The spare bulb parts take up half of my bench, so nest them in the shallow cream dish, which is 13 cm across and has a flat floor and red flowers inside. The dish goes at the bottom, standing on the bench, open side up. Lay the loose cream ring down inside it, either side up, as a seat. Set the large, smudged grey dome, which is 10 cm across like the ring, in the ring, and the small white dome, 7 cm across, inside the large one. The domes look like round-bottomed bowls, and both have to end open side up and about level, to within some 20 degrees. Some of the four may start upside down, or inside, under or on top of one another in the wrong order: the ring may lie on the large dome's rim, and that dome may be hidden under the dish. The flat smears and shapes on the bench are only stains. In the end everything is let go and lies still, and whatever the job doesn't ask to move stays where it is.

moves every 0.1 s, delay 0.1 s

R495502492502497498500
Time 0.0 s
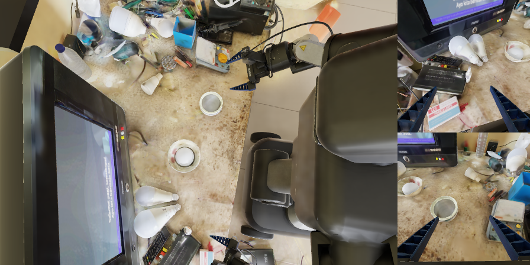C576 R532726359420559494489496599101e642666331 L507726204426558535542498591101e620670195

R491504484504494495500
R478507465507486491500e483514518
R469510452510481487500e469525524
R463509444511477487493
R461508443511477487493
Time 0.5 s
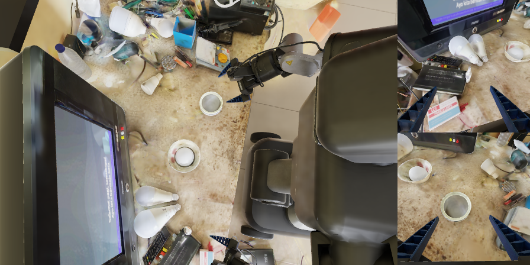C576 R525732345434574487468489594100e633673337 L507726204426558535542498591101e620670195

R461508444512478487493
R459507443512478487500
R460508443511477486495e405519519
R460508442511477486500e389496540
R461509448513477486495
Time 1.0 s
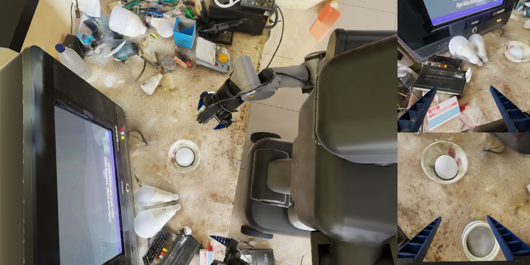C576 R509739317464592483433488573090e594686343 L507726204426558535542498591101e620670195

R462510452514476486500
R461509453515476487500
R460508451514477487500
R468505459510483490500
R477503470507489493500
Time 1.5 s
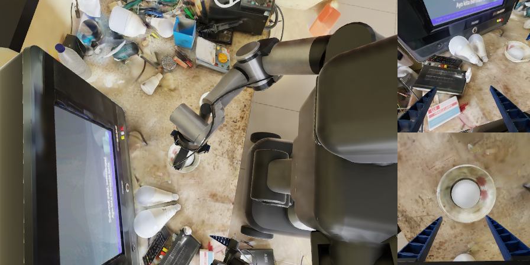C576 R493746292495600495408497539087e544672341 L507726204426558535542498591101e620670195

R489502486504495496500e478480476
R496498494e489488495
R497498504
R499500503
hold
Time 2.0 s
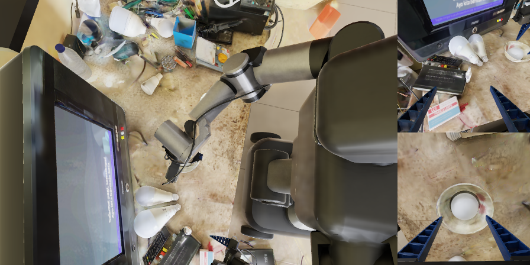C576 R489746286501600500405501533087e535665329 L507726204426558535542498591101e620670195

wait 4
R499505500500500500494
R499511499500500500494
R500523499500500500495
R501532499e499499491
R504528500e497497493
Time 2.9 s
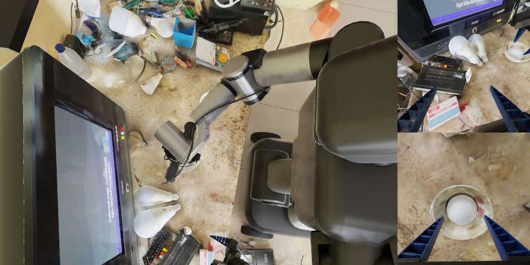C576 R488752286500600499405500532080e535666327 L507726204426558535542498591101e620670195

R500517503
R500507499
R502503499
R501501498500500500476
R501500498500500500476
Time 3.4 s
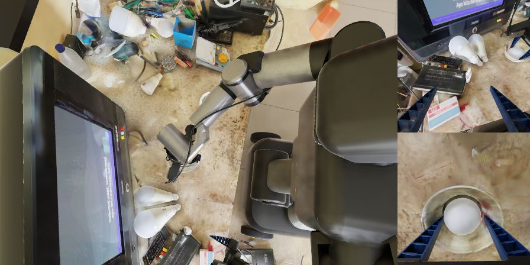C576 R488759287500600500405500533075e535665325 L507726204426558535542498591101e620670195

R501500498500500500485
R501501500500500500488
R501500499500500500488
R501500500500500500488
hold
hold
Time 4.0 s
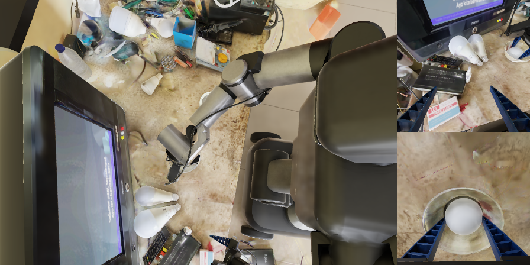C576 R488759287500600500405500532068e535665325 L507726204426558535542498591101e620670195

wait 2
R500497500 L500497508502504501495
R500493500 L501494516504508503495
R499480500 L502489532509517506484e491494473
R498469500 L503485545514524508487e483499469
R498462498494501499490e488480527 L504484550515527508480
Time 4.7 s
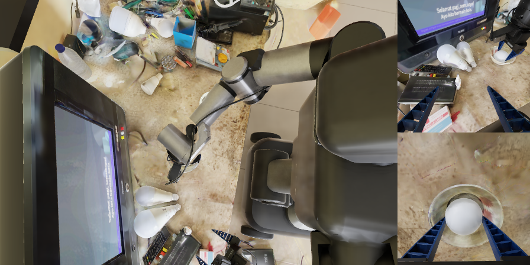C576 R489754287501600501406500533068e535664328 L508722213431549553558493582088e617669190

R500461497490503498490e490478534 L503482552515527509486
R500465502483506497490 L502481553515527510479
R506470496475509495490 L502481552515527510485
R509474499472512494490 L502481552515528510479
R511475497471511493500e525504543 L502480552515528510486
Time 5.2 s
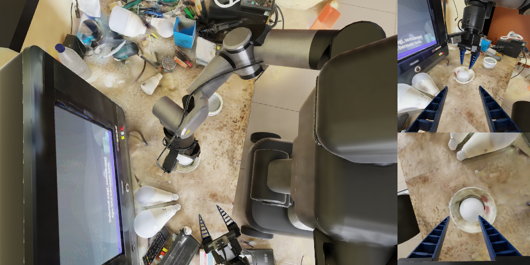C576 R492737284506595470410518539057e535659345 L511713240461520590590489542056e600677183

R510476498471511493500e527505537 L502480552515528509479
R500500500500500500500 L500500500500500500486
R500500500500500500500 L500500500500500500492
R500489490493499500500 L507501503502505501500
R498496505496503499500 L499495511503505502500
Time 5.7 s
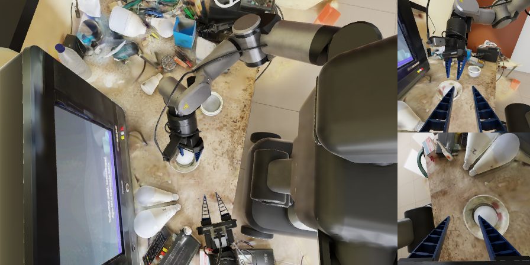C576 R495730282508585447414533539056e541660355 L512709251482506598598493519033e587682183

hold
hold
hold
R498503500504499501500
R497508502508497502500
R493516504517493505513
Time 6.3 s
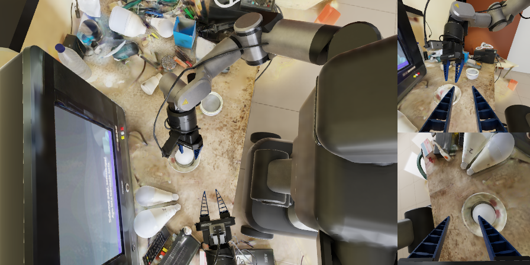C576 R494731284508586449415532541056e541660355 L512708253484504599598493516032e584683183

R489522507525492507513
R488524505527490507519
R487524506527489507512
R490518505522492506512e481487463
R493512502515494504506e486487471
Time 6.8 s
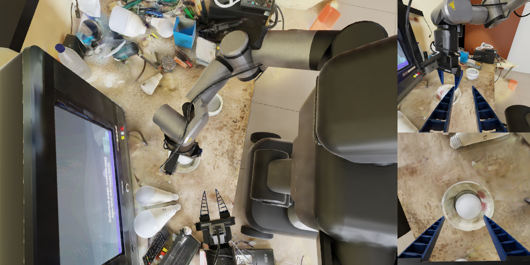C576 R490743287503599489407507536080e532657340 L512708253484504599598493516032e584683183

R494505503508497503500
R496501500503499502500
R497499500
R498499499
R498499499
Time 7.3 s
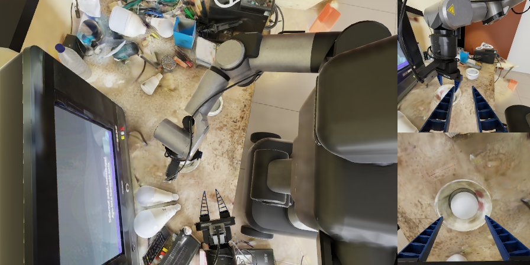C576 R489746288500600500406500533084e529654334 L512708253484504599598493516032e584683183

R498499500
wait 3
R500503500
R500506500
R500516499500499499495
R501525499500499499495
R503528500
R504528501
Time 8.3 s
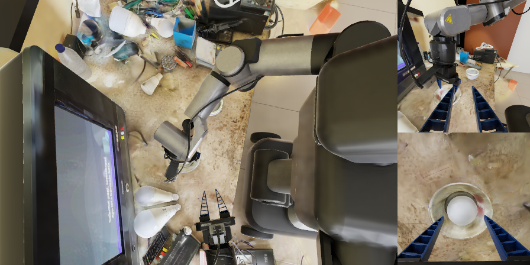C576 R487752288499600500405499532080e529656330 L512708253484504599598493516032e584683183

R504520501
R504513501e500501494
R502506500e499498497
hold
R500499500500500500476
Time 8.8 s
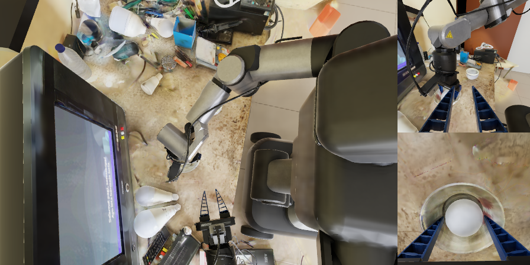C576 R488759288500600500405500532079e530659327 L512708253484504599598493516032e584683183

R500500500500500500476
R500500500500500500486
R500500500500500500488
R500500500500500500488
R500500500500500500488
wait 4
R500496500 L500498505501503501494
R500493500 L501496510503505502494
